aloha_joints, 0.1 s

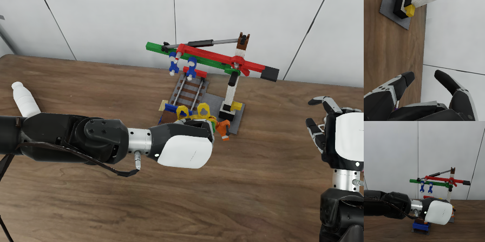R joints -12 -25 -5 -7 -55 1 0, 527 -301 188, 75 26 -61, 62 7 78, 30, tips -9 130 178, -6 181 173, -12 129 110, -34 125 105, -51 127 109. L joints -79 39 -86 -16 83 -10 -6, 459 -38 197, 84 -3 -54, -30 -85 -43, 13, tips 51 139 168, 46 173 161, 41 132 105, 62 128 97, 78 128 96. Camera 170 -50 759, 46 6 -88, 12 -99 -1
[-1.376, 0.674, -1.502, -0.286, 1.448, -0.167, -0.106, 0.13, 0.051, 0.139, 0.168, 0.046, 0.173, 0.161, 0.041, 0.132, 0.105, 0.062, 0.128, 0.097, 0.078, 0.128, 0.096, -0.205, -0.430, -0.087, -0.115, -0.953, 0.022, 0.000, 0.30, -0.009, 0.130, 0.178, -0.006, 0.181, 0.173, -0.012, 0.129, 0.110, -0.034, 0.125, 0.105, -0.051, 0.127, 0.109]

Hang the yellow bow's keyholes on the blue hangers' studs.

[-1.386, 0.729, -1.543, -0.268, 1.620, -0.160, -0.003, 0.00, 0.051, 0.139, 0.168, 0.046, 0.173, 0.161, 0.041, 0.132, 0.105, 0.062, 0.128, 0.097, 0.078, 0.128, 0.096, -0.205, -0.430, -0.087, -0.115, -0.953, 0.022, 0.000, 0.34, -0.009, 0.130, 0.178, -0.006, 0.181, 0.173, -0.012, 0.129, 0.110, -0.034, 0.125, 0.105, -0.051, 0.127, 0.109]
